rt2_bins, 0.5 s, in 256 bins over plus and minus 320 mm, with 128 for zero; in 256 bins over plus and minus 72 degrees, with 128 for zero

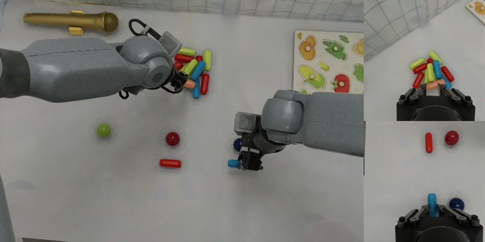R 332 -133 53, -16 18 -97, 99 -1 -17, 18. L 528 27 93, 30 -21 -93, -58 -81 0, 27. Camera 118 -16 1331, 23 2 -97, 9 -100 0

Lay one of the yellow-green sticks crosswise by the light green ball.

0 128 127 123 128 128 128 255 134 124 117 128 129 132 179
